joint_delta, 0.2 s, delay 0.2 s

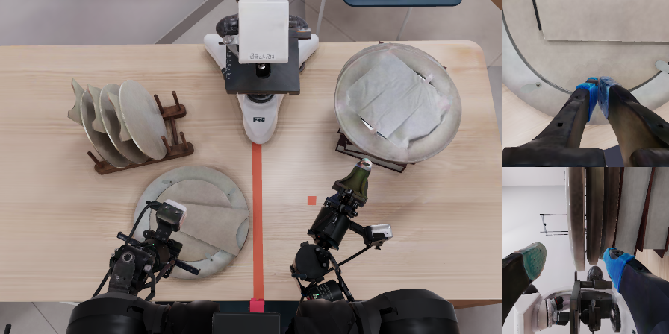R joints -11 2 -18 77 87 27 52, 300 -194 164, 86 -52 1, 1 0 -100, 51. L joints 23 -23 5 106 -16 -14 55, 187 164 50, 34 -17 -93, -42 -91 1, 0. Camera 7 3 998, 34 1 -94, -2 -100 -1

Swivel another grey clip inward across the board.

R500500500500500500500499 L519516402477459570494501
